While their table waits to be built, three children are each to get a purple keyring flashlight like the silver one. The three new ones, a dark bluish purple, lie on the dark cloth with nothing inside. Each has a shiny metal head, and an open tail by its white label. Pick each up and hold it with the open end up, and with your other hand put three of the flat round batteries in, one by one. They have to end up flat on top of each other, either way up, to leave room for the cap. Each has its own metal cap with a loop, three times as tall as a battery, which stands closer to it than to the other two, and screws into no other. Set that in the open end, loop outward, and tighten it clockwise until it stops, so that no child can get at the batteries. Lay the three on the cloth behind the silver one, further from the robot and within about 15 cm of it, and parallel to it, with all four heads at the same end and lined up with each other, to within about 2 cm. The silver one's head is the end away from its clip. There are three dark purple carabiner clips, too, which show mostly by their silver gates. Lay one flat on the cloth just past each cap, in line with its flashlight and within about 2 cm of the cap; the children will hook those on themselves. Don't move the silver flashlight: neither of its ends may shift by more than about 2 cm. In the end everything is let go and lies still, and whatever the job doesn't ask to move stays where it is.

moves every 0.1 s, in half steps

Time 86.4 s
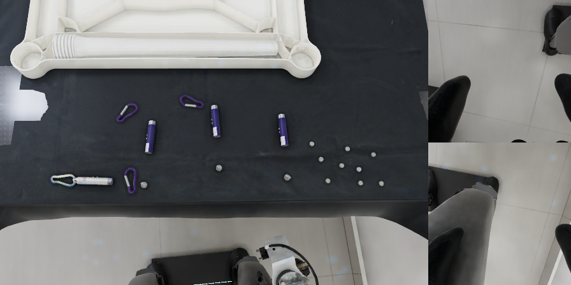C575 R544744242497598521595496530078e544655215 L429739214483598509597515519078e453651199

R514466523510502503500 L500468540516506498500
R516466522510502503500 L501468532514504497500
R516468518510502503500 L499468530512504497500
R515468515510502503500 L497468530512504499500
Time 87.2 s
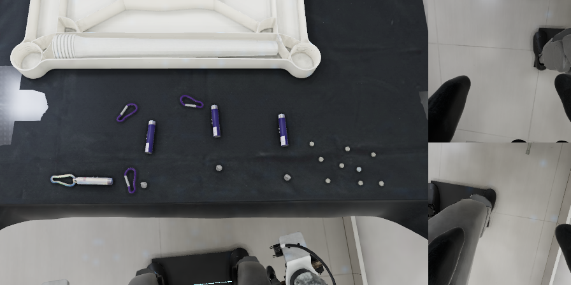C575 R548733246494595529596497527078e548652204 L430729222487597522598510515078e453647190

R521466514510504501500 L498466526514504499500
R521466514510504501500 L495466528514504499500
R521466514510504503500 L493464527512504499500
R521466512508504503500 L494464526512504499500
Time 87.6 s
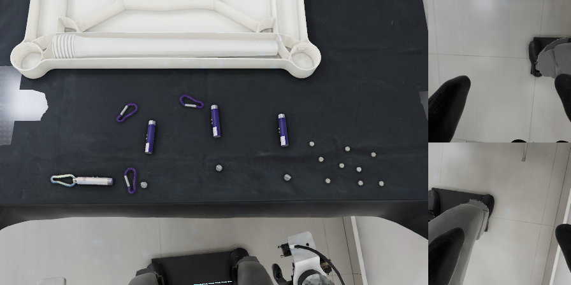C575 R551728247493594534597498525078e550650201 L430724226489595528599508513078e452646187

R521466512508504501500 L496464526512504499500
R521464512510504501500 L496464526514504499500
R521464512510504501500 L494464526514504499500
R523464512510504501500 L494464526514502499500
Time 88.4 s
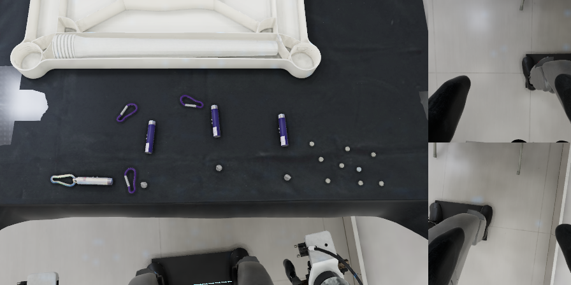C575 R555718250491590542597499522078e553647195 L430715232494591540600503509078e451642183

R521464512510504501500 L494462524512504499500
R519462512510502501500 L496462524514502499500
R519462512510502501500 L494462526514504499500
R521460512510502501500 L494460526514504499500
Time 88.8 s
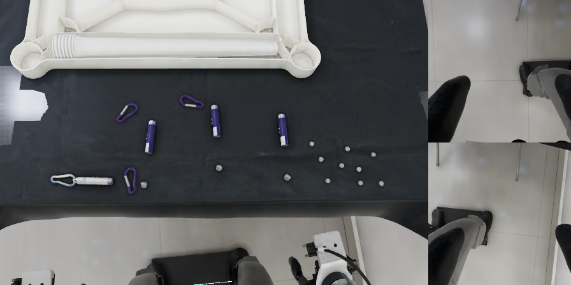C575 R557713251490588546598500522078e554645193 L431710235496589545600501506078e450641182

R519462514510502501500 L494460526514504501500
R519462512510502499500 L494460526514502501500
R519460512512502499500 L494460524514504499500
R519462512510502501500 L494460524512504499500
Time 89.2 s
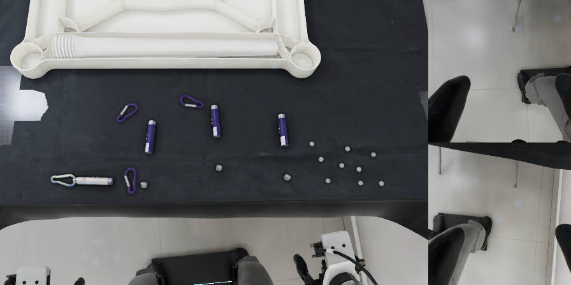C575 R559708252489586550598500521078e555643191 L431705239498586551600500504078e450640181

R519460514512500501500 L496460524512504501500
R517460514512500501500 L498460526514504501500
R517460512512500499500 L496460524514504501500
R515458515512500499500 L494460524514504501500
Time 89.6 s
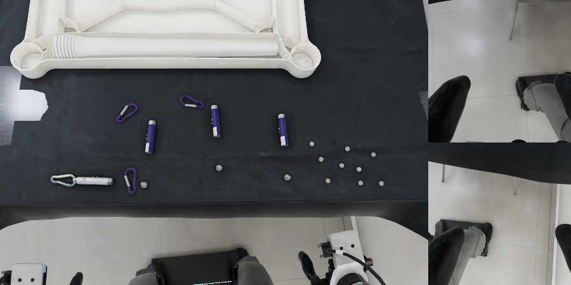C575 R560703254488583555598501521078e556642189 L431700242500583555600499501078e449639180

R517456516512500499500 L496458526514504501500
R515456513512500499500 L496458526514504501500
R517458514512500499500 L496458524514504501500
R515460513512500501500 L496458522512504501500
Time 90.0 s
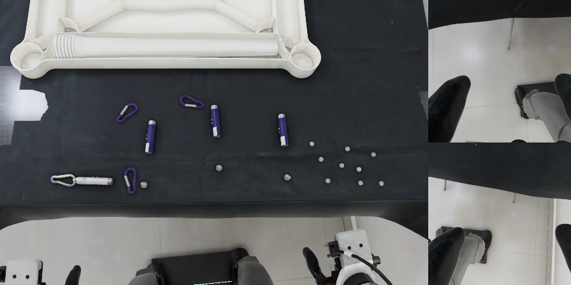C575 R561697256486579559598501521078e556640188 L431695245502580561600498499078e448638179

R515460513512500501500 L498458524512504501500
R513458513512498499500 L498458524514504501500
R513456513514498499500 L498460524514504501500
R513454515514498499500 L498458524514504501500
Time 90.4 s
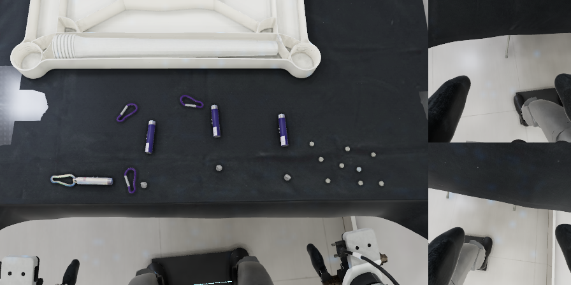C575 R561692258484576563598502522078e557639187 L432690248504576565600498496078e448638179

R513454515514498499500 L500456524514506501500
R511454515512498499500 L500456524514506501500
R511456513512498499500 L498458524514504501500
R511458511512498499500 L498460522512504501500
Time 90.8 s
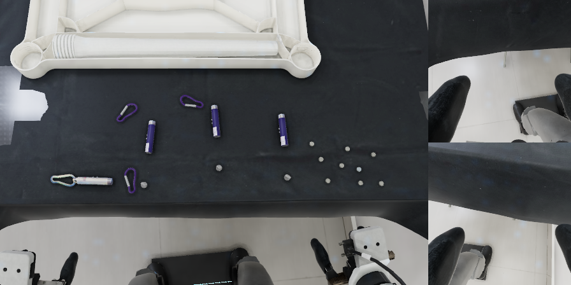C575 R562686260482571568597502523078e557638186 L433685252507572569600497493078e447637179

R511460511512500499500 L500460522512504501500
R509456515512500497500 L502458524512506501500
R506456517512498497500 L502460524512508501500
R507456515510498499500 L502460524512508503500
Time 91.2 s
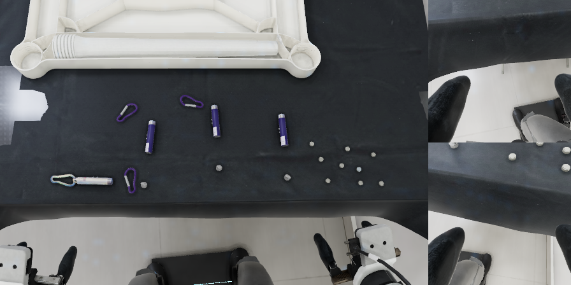C575 R562680262481567572597501524078e558638186 L434680255510569572599497489078e446637180

R509458515510500499500 L502460522512508503500
R509458515510500499500 L504460522512506501500
R507458515510500499500 L502460522512506501500
R505466513508498499500 L500468518510504501500
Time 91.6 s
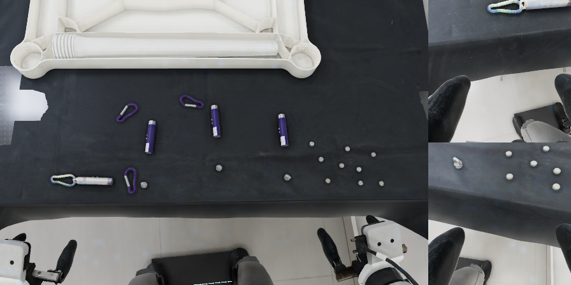C575 R562675264480563575597502524078e558638186 L435676258513566574599497486078e444637181

R500470516506500497500 L500470516508508503500
R496472522 L502472516508510503500
R492470525502504496500 L504468518508510503500
R492472523 L506468519508510503500
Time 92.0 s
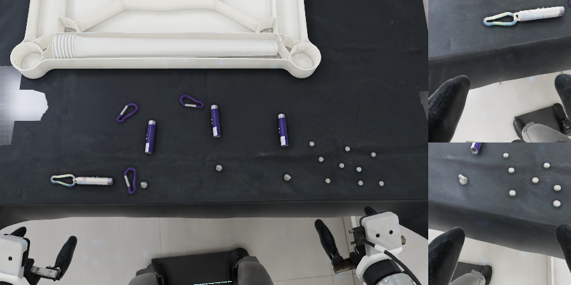C575 R560672268480562576597502524078e559639189 L436673260517564575598497481078e442637182

R492474523 L506468521508510503500
R492474523500504496500 L506470519506510503500
R494476520500504496500 L504472516506508503500
R492482519498506496500 L505476515504510502500
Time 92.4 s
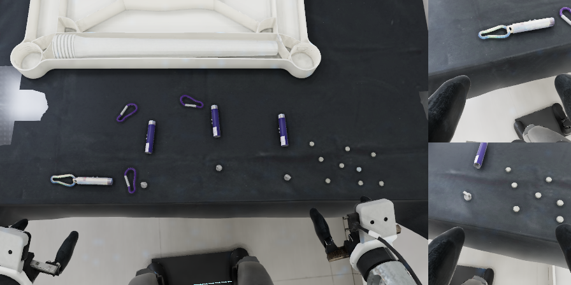C575 R557669272481562576597502522078e560642193 L437671262520564575597498476078e440636184

R490486521496506496500 L505480513504510502500
R486488523496506496500 L505482513502512502500
R482492520494504495500e510514541 L505484511502510502500
R484492521494504495500e508514545 L507484511502512502500
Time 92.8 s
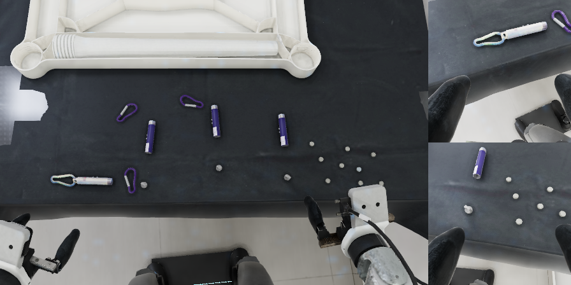C575 R555667277486564575598501518078e560646200 L438669263525564573595498469078e438635186

R480492522492504497500 L507486511502510502500
R480492522492506497500 L507486511500512502500
R485496515494506497500 L505486511500510502500
R487500513494504495500e494510538 L505488511500510502500
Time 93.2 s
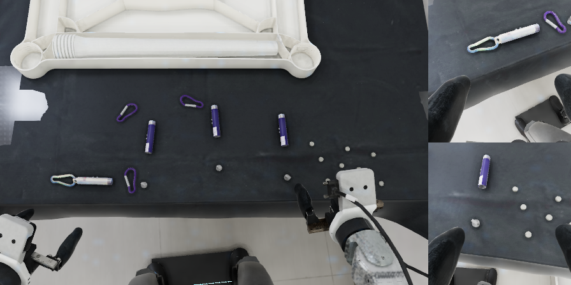C575 R551667281489567573599501514078e559650210 L440668265530565570593498462078e435634188

R484500519494504495500e494510542 L507488511502510502500
R480498524494504497500 L507488509500510504500
R480504522492506499500 L507488509500512504500
R482506520492506497500 L507488511500512504500
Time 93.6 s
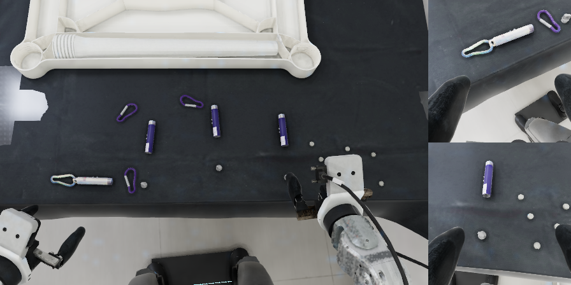C575 R548667286492570571599500511078e556652218 L442668266533567566590498457078e433634190

R482504520492504497500 L507488511502512502500
R478502522494504499500 L505488511500512502500
R478500520496502500500 L503488510502510502500
R480500522496504500500 L505488513502510504500
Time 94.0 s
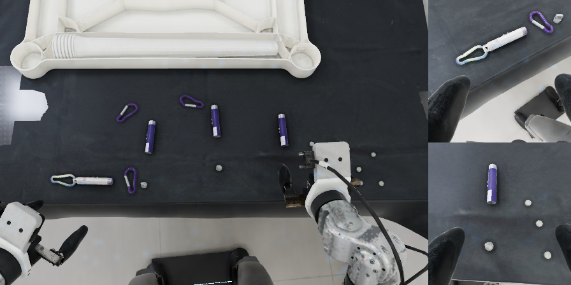C575 R545668289495572569600500508078e554652224 L443668267537568563587498451078e431633193

R480500524496504500500 L505490511502510504500
R477502526494504501500 L505488511502512504500
R477504526494504499500 L505490511500512504500
R477504526 L505488513502512504500
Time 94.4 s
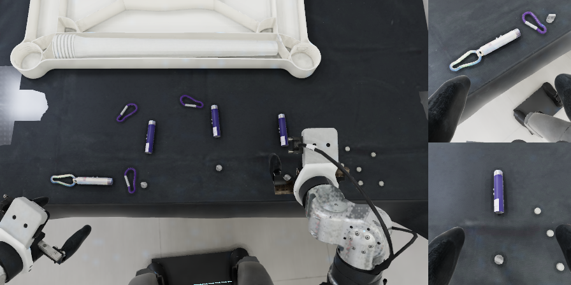C575 R541669293497575566600500505078e551652230 L445668267541570559583497445078e430632195

R477502526496504500500 L505488513502512504500
R481500528496506498500 L505490511502510504500
R483500527496506498500e503490528 L503488512502510504500
R493498515e523488512 L510488517499518506500
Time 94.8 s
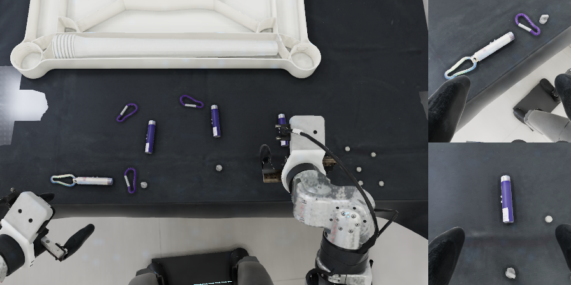C575 R538670297501578563600498502078e549651235 L447668269545571554579497439078e428631198

R493494509 L516490522497528510500
R491492505 L516492520497528510500
R497492506 L516496518497528510500
R499490506e526490500 L520496520497530510500
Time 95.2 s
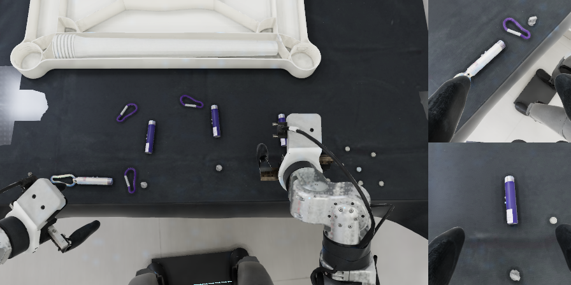C575 R537671298500578563600499502078e552650235 L451667271550575543567497426078e425629206

R501490506e532488499 L516494520497528508500
R498494504 L516496518497528510500
R492498501 L516498520497530510500
L516496522499528510500
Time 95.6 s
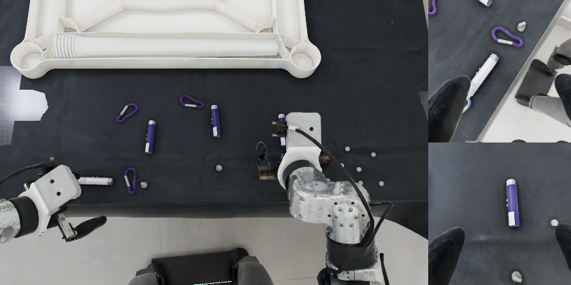C575 R536670298499578563600500502078e554649235 L454668274554578533555497417078e424627213

R506498501e526490498 L514500517499526510500
R504498500e528488499 L512498517501524510500
L512496519501524508500
R496500500 L510496519501520508500
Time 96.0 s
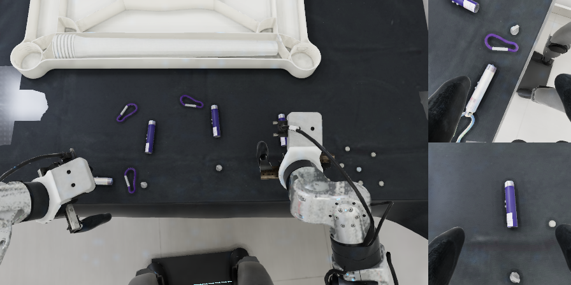C575 R537670298499577564600499502078e557648235 L458669276554581521540496408078e425627221

R502500500 L510496517503518506500
L508494517503518506500
L508492519506516505500
L508492519506516505500
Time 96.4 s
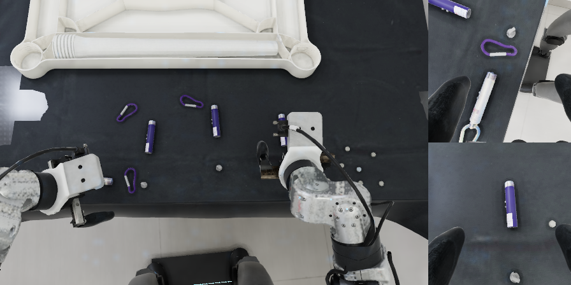C575 R537670298499577564600499502078e558648235 L460670277554583514530496405078e426627225

L508492519506514505500
Re512494499 L506490519506512505500
Re512494499 L504488516506510503500
L504488516506508503500
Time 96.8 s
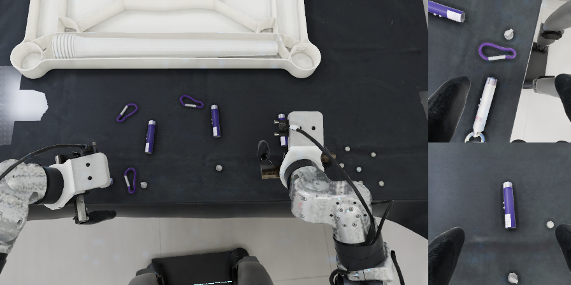C575 R537669299500577564600499502078e559647236 L461671277553584509524496403078e427627228

L506486519506508503500
L506486521506508503500
L506486519508508503500
L504486518508506501500
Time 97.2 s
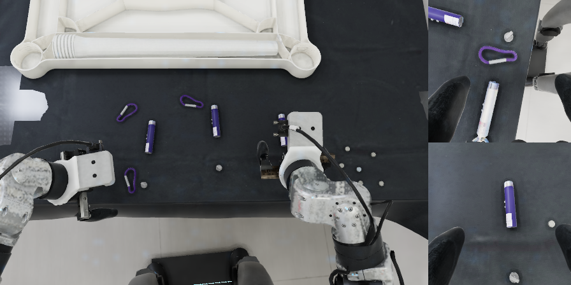C575 R537670298500577564600499502078e559647236 L462672278552585506520495402078e428627230

L504484518508506501500
L504484518508506501500e498484516
L504484518508506501500e498484516
L506484517506506501500
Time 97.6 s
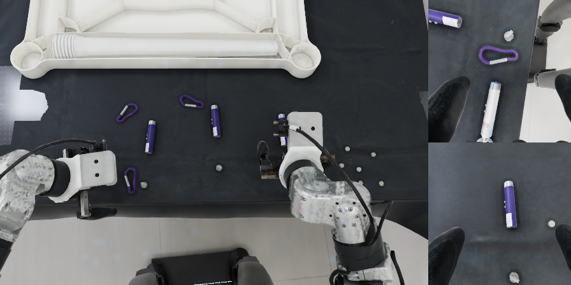C575 R537670298500577564600499502078e559647236 L462672279550586504516496401078e428626232

L510484517506506499500
L510484519506506499500
L506484519506506501500
L506484519506506501500
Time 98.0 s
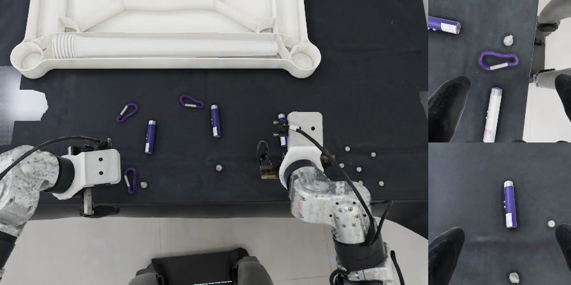C575 R537670298500577564600499502078e559647236 L463672279550586502513495401078e429626233

L504484518508506501500
L504484518508506501500
L502482518508504499500
L502482516508502499500e497486508
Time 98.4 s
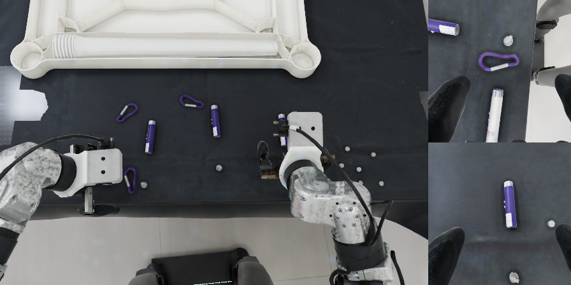C575 R537670298500577564600499502078e559647236 L463673279549587500510495401078e429626234

L502482516508500499500e497486506
L504480516508500497500
L507486511506500497500
L503488510
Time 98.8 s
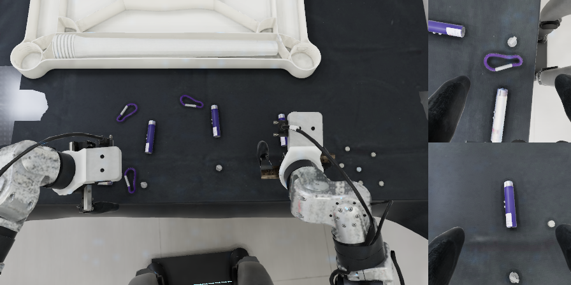C575 R537670298500577564600499502078e559647236 L463671281550587502510497401078e429625235

L501492506
L500496504
hold
hold
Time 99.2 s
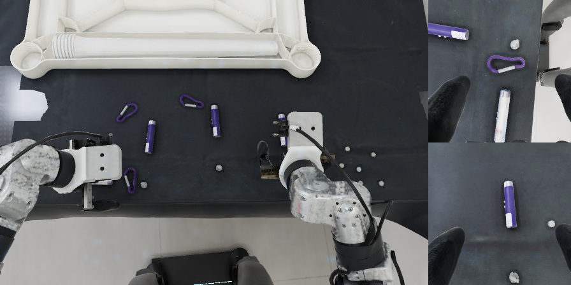C575 R537670298500577564600499502078e559647236 L464671281550586503510498401078e429624235

hold
hold
R502506504500498500485 L504508500500500500494
R505512511500496500485 L508516503500500500494
R507518515502496500476 L510522505500500500490
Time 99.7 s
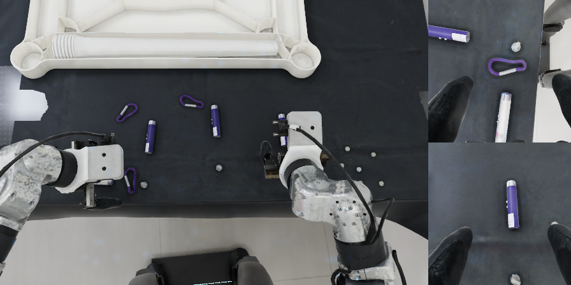C575 R537671299497577563600500504061e560646236 L465672282551586504510498401072e429625235

R508520517502496500483 L508526505498500502493
R506518517502496500476 L506526505500500504491
R508516517500496498484 L506526505500500504494
R505510513500498498491 L504520502
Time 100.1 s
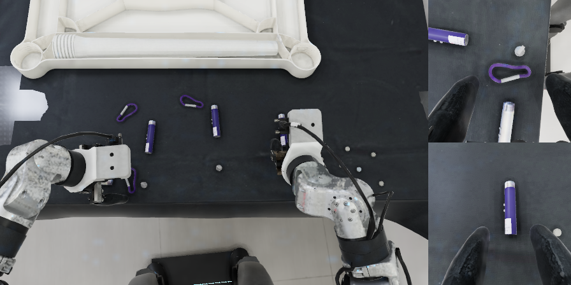C575 R538674301495578563600500507034e561645236 L466675283551586504511498401062e431627236

R503510510502498498493 L502520502
R501510508502500500494 L500518500
R503512508 L500520500
R503512506 L500518500
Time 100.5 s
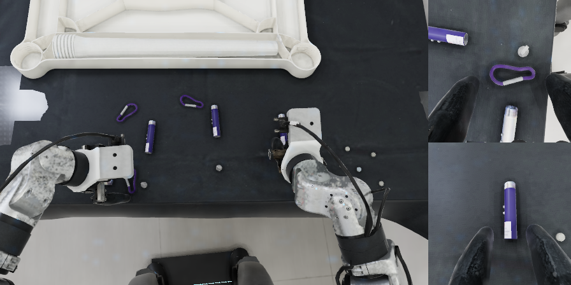C575 R538676302495578563600501507028e562645236 L467677283550586504511498401062e432628237

R503512506 L500520498
R504510504 L500518498
R504508504 L500518496
R503506506 L500518496
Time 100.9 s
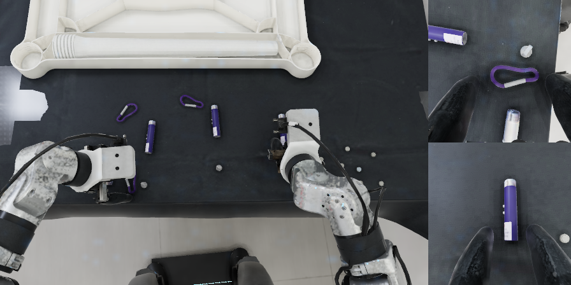C575 R538679302495578563600501507028e562645236 L467679283550586504511499401062e433629237

R503506506 L500516496
R503506506 L500516496
R501504506 L500514496
R501502506 L500514496
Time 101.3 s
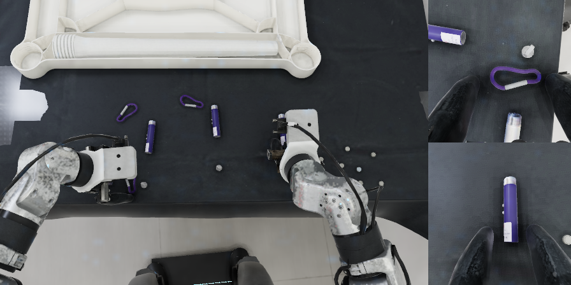C575 R538680303495578563600501507028e562645236 L467681284550586504511499401062e433629237

R501500506 L501514494
R501502506 L501512494
R501502506 L501508494
R501500508 L500508496
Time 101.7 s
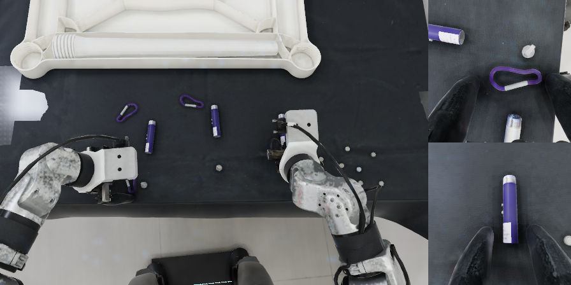C575 R538681303495578562600501507028e561645236 L468681283550586504511499401062e434630237

R501500508 L500508496
R501500506 L498508496
R499500508 L498506496
R499500508 L498506496
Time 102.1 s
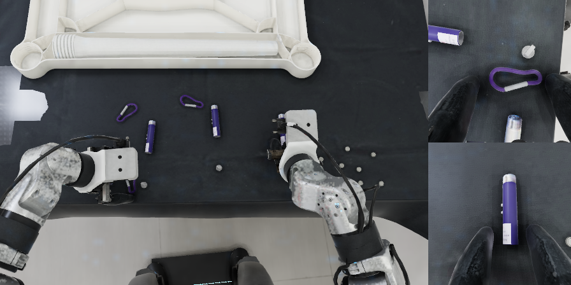C575 R538682303495578563600501507028e561645236 L468681283550586504510499401062e434630237

R501502508 L498504496
R499502506 L498504496
L498504496
L498504496
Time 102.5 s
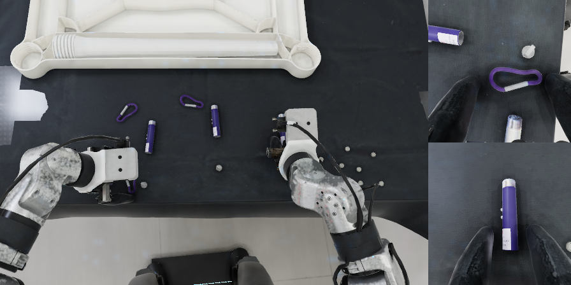C575 R538682304495577564600501507028e561645236 L468682283550587504510499401062e434630237

L500504498
L500504498
L500504498
L500502498
hold
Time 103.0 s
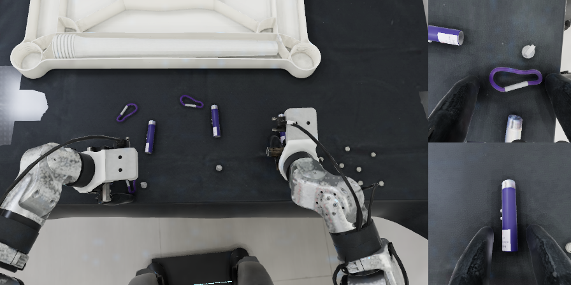C575 R538682304496577564600500507028e561645236 L468682283550587504510499400061e434630237

L500502498
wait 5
L500504498
hold
R500500500500498500481 L500502498498500500479
R500500500500498500481 L500502496498500500479
R500500500500498500489 L499502494496500500487
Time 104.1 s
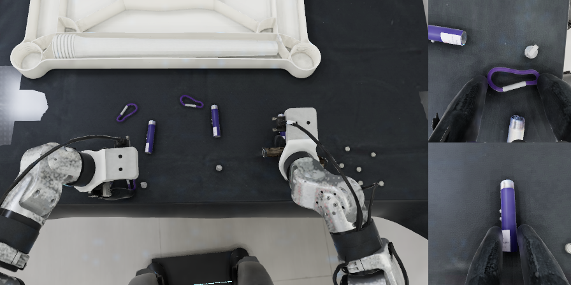C575 R538682305496577564600500507013e561645236 L468682284550587505510500401047e434630237

L501502494496500500494
L501502494496500500494
L500502496498500500494
R500500498500500500487 L500502496498500500504
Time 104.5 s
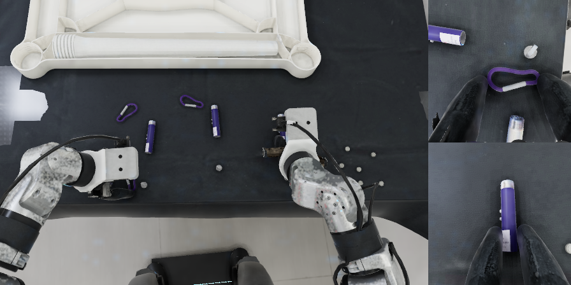C575 R538682305495577564600500507013e561645236 L468682284550587505510500401047e434630237

L500502496
L500502496
L500502496
L500502496
R500494500 L500496496
R500488500 L500490496
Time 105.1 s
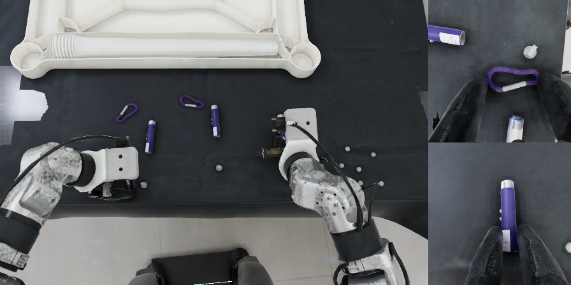C575 R538682304495577563600500508012e561645236 L468682283549587504510499401047e434630237

R500476500 L498478496
R502466504 L500468502
R501456508 L501458506
R499462512506502503490 L507460513509500495500
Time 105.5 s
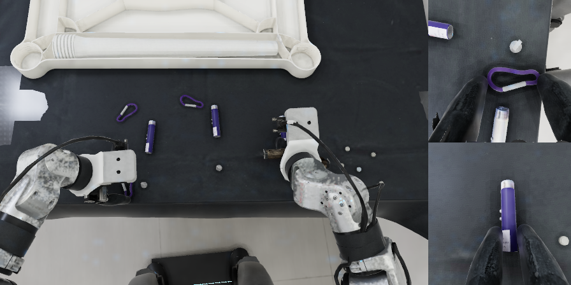C575 R538679303496579562600499508012e561645237 L466680281548588500511494401047e432629237

R501472512506502503490 L506468519511500495500
R501480512506502503490 L508476519509500495500
R501484512 L506480517508500497500
R501484512506502501490 L504480516508500497500
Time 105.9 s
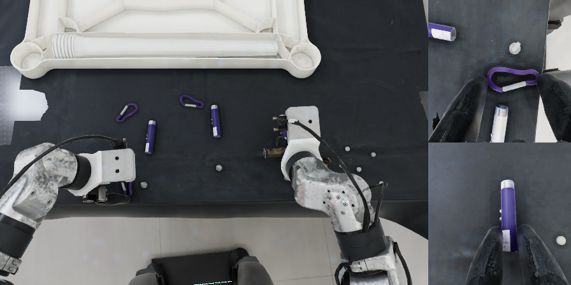C575 R538678303496579562600499508012e561645237 L467678281548587501511495401047e432628237

R501484512506502501490 L506480519508502497500
R501484512506502501490 L504484516508502497500
R501488508 L501492510
R499492506 L500498504
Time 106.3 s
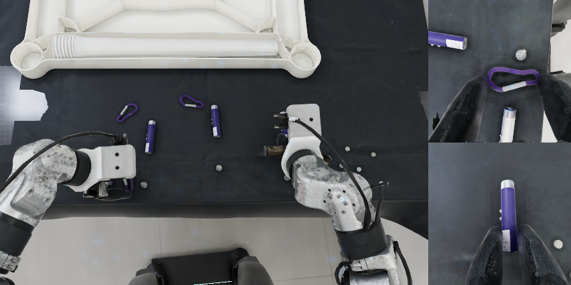C575 R538676304496577563600499508012e561645237 L468676283550587503510498401047e432627237

R500496504
hold
hold
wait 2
R496498496500488500490 L491496507500488500500
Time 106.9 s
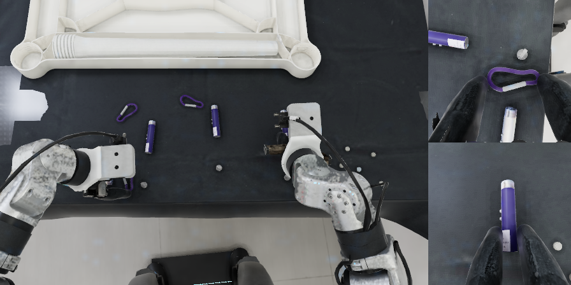C575 R539676304495577564600499508012e562644238 L467676283550587504511498401047e432627237

R493498493500476500490 L483492514500476500500
R491498491500470500490 L478492518500472500500
R485504487496466500490 L480490518500472500500
R487502485496466500490 L478490520500470500500
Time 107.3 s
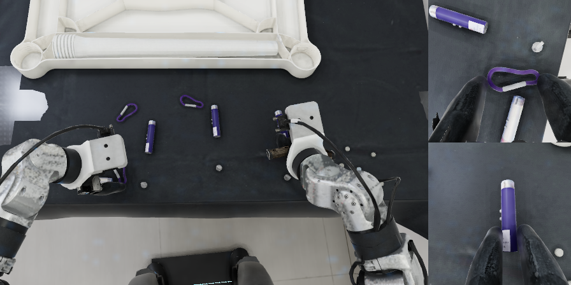C575 R537675303484577562597500525012e566641238 L463675286548587512527498404047e431627236

R489502487498468500490 L480490518500470500500
R489500489500468500490 L480490520500470500500
R487500491500466500490 L478490520500468500500
R491500489500468498490 L478490520500472500500
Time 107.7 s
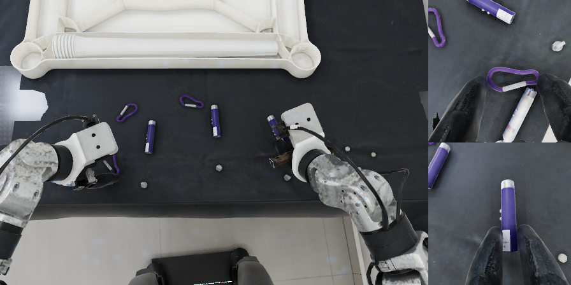C575 R535674302472577557590501543012e571636238 L460673290545587521544498410047e431627236

R489500491500468498490 L476490520500470500500
R491500491500468500490 L476492520500468500500
R493500493500470500490 L478494520500470500500
R495502491500470500490 L480494518500472500500
